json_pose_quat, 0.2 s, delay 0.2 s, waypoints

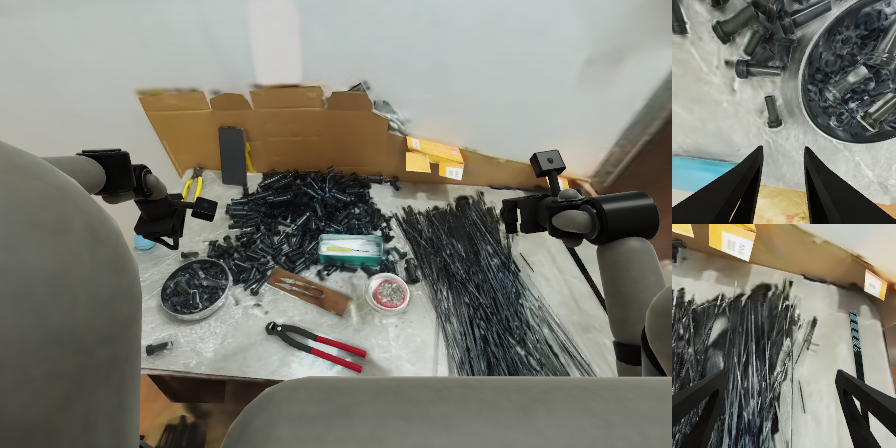R 518 -343 164, 74 -13 -66, 1 -98 20, 89. L 499 404 84, 2 2 -100, -100 -9 -2, 32. Base. Camera 67 62 592, 69 -1 -72, 0 -100 2
{"right": {"position": [0.518, -0.343, 0.164], "rotation": [0.091, 0.910, 0.047, 0.402], "gripper": 0.089}, "left": {"position": [0.499, 0.404, 0.084], "rotation": [0.013, -0.739, 0.674, 0.001], "gripper": 0.032}, "base": [0.000, 0.000, 0.000]}

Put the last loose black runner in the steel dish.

{"right": {"rotation": [0.091, 0.911, 0.046, 0.400]}, "left": {"position": [0.513, 0.396, 0.052], "rotation": [-0.002, -0.776, 0.631, 0.003], "gripper": 0.034}, "base": [0.000, 0.000, -0.001]}
